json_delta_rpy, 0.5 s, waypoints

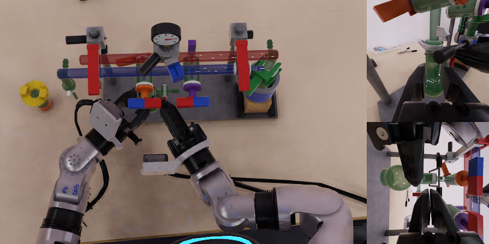R 351 46 124, 88 47 5, -6 1 100, 3. L 380 74 99, 69 -73 0, -73 -69 0, 24. Camera 82 29 927, 28 -2 -96, -6 -100 0

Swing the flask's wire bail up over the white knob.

{"right": {"position": {"x": 3.8, "y": -3.2, "z": 14.4}, "rotation": {"roll": -0.1, "pitch": -6.3, "yaw": -0.1}, "grip": 0.03}, "left": {"grip": 0.00}}
